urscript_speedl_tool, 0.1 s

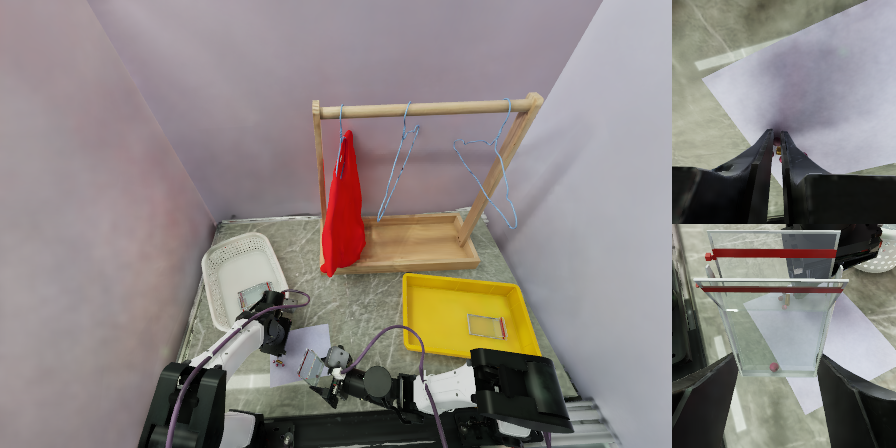R -71 789 177, -93 20 32, 33 0 94, 66. L -200 874 257, 4 98 20, 97 0 -22, 6. Camera 893, -2 75 66, 100 3 0

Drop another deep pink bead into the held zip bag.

speedl(in_tool([0.000, 0.000, 0.000, 0.00, 0.00, 0.00]), a=5) # right
rq_move(97) # right
speedl(in_tool([0.027, 0.012, -0.141, -0.03, 0.11, 0.04]), a=5) # left
rq_move(255) # left
